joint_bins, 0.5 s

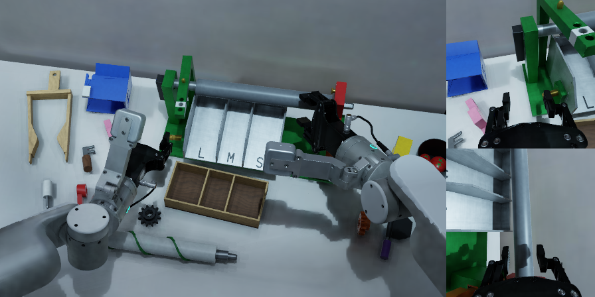R joints 72 30 -85 -65 2 5 15, 693 -62 142, 74 50 -45, 50 3 87, 37. L joints -66 43 97 -82 -86 -6 31, 648 197 68, 92 -12 -38, -14 -99 -1, 46. Camera 103 -15 1043, 48 8 -87, 15 -99 0

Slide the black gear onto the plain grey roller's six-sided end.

128 128 128 128 128 128 128 133 118 152 117 90 106 188 132 182
